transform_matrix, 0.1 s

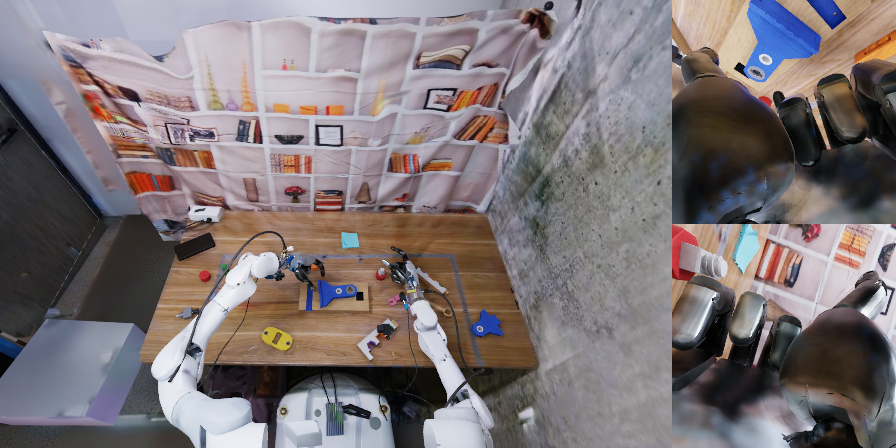R 668 -205 149, 60 71 38, -79 45 42, 94, tips 32 -115 241, 29 -229 239, 36 -146 143, 59 -145 137, 72 -151 119. L 546 74 171, -39 -36 -85, 91 -26 -31, 69, tips -51 135 227, -52 219 224, -21 159 126, 2 160 127, 18 171 111. Camera -65 37 1289, 62 -3 -78, -2 -100 2
right matrix: -0.128 -0.792 0.597 0.668 0.547 0.446 0.709 -0.205 -0.828 0.417 0.376 0.149; gripper: 0.094; thumb: 0.032 -0.115 0.241; index: 0.029 -0.229 0.239; middle: 0.036 -0.146 0.143; ring: 0.059 -0.145 0.137; little: 0.072 -0.151 0.119
left matrix: 0.108 0.914 -0.390 0.546 0.898 -0.258 -0.355 0.074 -0.426 -0.312 -0.849 0.171; gripper: 0.069; thumb: -0.051 0.135 0.227; index: -0.052 0.219 0.224; middle: -0.021 0.159 0.126; ring: 0.002 0.160 0.127; little: 0.018 0.171 0.111

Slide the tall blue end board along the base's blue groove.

left matrix: 0.164 0.918 -0.362 0.543 0.947 -0.250 -0.204 0.057 -0.278 -0.309 -0.910 0.171; gripper: 0.070; thumb: -0.051 0.136 0.227
